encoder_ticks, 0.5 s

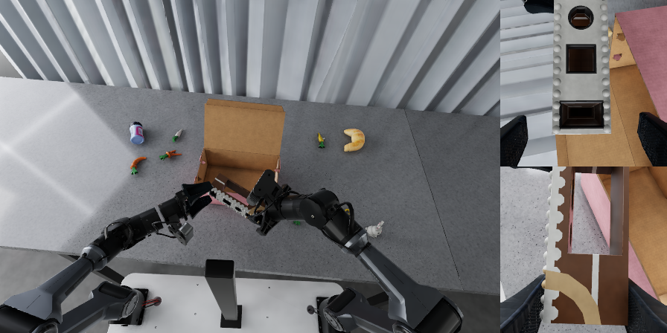R joints 38 71 -61 17 52 -32, 214 -61 164, 29 54 -79, 89 -46 1, 54. L joints -15 66 -23 62 -48 50, 247 79 177, 57 -82 -7, 8 14 -99, 87. Camera -100 -31 834, 56 -1 -83, 3 -100 3
2483,2850,1359,2240,2645,1685,54,1876,2796,1790,2750,1497,2621,87

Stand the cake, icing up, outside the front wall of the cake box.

2483,2850,1359,2240,2645,1685,12,1806,2837,1759,2659,1544,2688,88
